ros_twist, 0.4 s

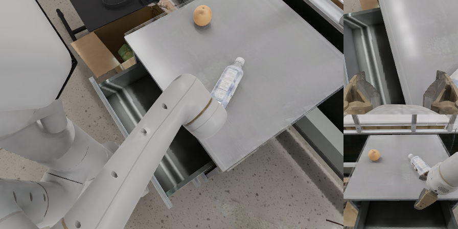R 361 -87 56, 19 44 -88, 95 -29 6, 121. Camera 182 -310 685, 21 29 -93, 82 -58 0

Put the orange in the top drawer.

twist: {linear: {x: 0.217, y: 0.155, z: 0.023}, angular: {x: 0.05, y: 0.01, z: -0.07}}
gripper: {position: 0.120}
